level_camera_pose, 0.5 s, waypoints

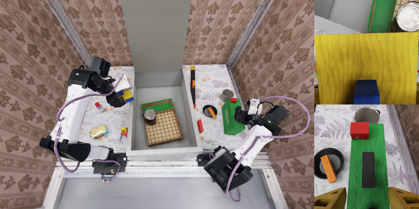R 445 669 321, 8 71 70, 99 1 -12, 44. L -204 568 381, 28 92 29, 43 15 -89, 74. Camera 845, -3 87 50, 100 3 0
R611667330508571570599501488044 L449642345528592529543515411074

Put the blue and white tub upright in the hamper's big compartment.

L498641336539590518531506405033
